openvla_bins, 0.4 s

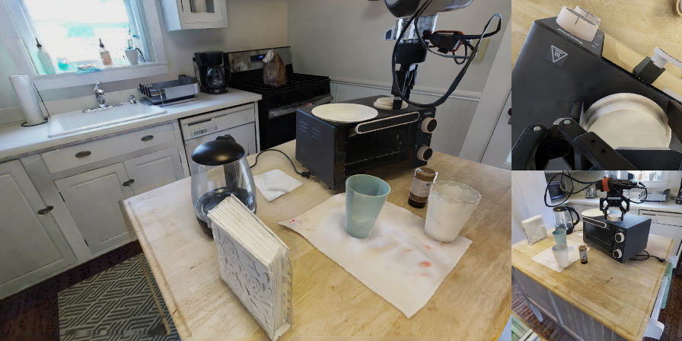R 418 -188 718, 8 89 46, -65 40 -65, 80. Camera 422, -6 -88 -48

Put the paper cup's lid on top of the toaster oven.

128 128 128 129 128 128 200
